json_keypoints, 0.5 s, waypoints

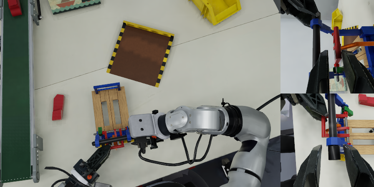R 237 -2 168, 14 70 -70, 99 -17 4, 29. L 234 72 139, 51 -86 -2, -3 0 -100, 17. Camera 78 37 947, 32 -11 -94, -33 -94 0
{"right": {"points": [219.6, -85.6, 251.9, 212.7, 2.5, 167.1, 260.7, -5.5, 168.9]}, "left": {"points": [173.6, 175.9, 140.8, 233.7, 72.4, 120.3, 234.7, 72.3, 157.7]}}

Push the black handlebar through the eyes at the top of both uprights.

{"right": {"points": [219.6, -85.5, 252.0, 211.6, 3.0, 167.3, 261.9, -5.4, 169.2]}, "left": {"points": [173.7, 176.9, 139.0, 235.2, 74.6, 116.0, 236.9, 74.3, 154.5]}}
